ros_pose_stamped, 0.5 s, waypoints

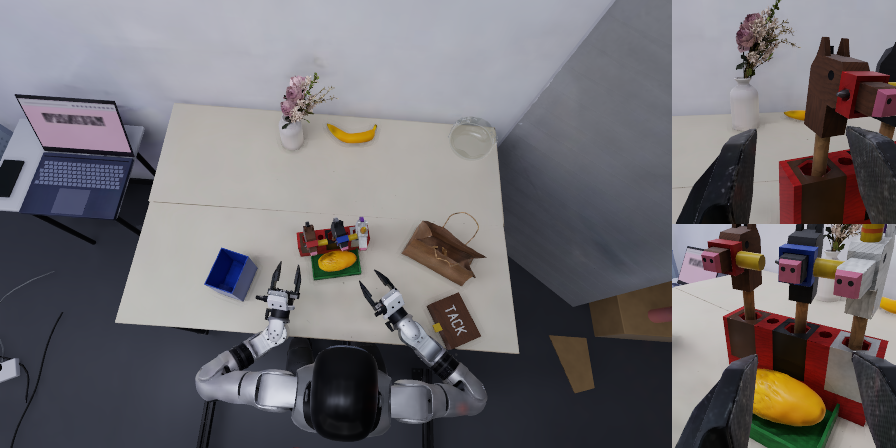R 279 -54 165, 76 65 -1, 65 -76 3, 46. L 290 159 184, 97 -9 21, -10 -100 1, 43. Camera 66 27 1124, 35 2 -93, 8 -100 1
right_pose: {position: {x: 0.2787, y: -0.0543, z: 0.1654}, orientation: {x: -0.665, y: -0.253, z: -0.663, w: 0.233}}
right_gripper: {position: 0.0460}
left_pose: {position: {x: 0.2904, y: 0.1591, z: 0.1836}, orientation: {x: 0.629, y: -0.025, z: 0.776, w: 0.042}}
left_gripper: {position: 0.0431}

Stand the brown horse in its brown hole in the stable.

right_pose: {position: {x: 0.2776, y: -0.0558, z: 0.1692}, orientation: {x: -0.667, y: -0.246, z: -0.661, w: 0.240}}
right_gripper: {position: 0.0468}
left_pose: {position: {x: 0.2866, y: 0.1486, z: 0.1840}, orientation: {x: 0.630, y: -0.060, z: 0.773, w: 0.046}}
left_gripper: {position: 0.0442}
